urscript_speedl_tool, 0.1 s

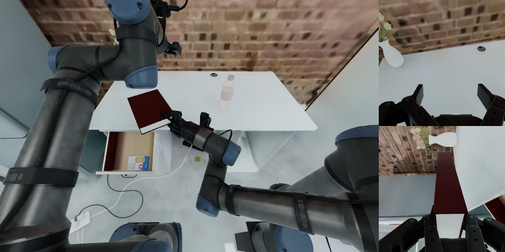R -103 407 396, -80 4 59, 3 100 -3, 39. L -101 226 586, 5 60 80, 99 7 -12, 87. Camera 529, 0 76 65, 100 0 0

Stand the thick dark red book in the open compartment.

speedl(in_tool([0.029, -0.190, -0.178, -0.32, 0.04, 0.26]), a=5) # right
rq_move(255) # right
speedl(in_tool([0.000, 0.000, 0.000, 0.00, 0.00, 0.00]), a=5) # left
rq_move(2) # left
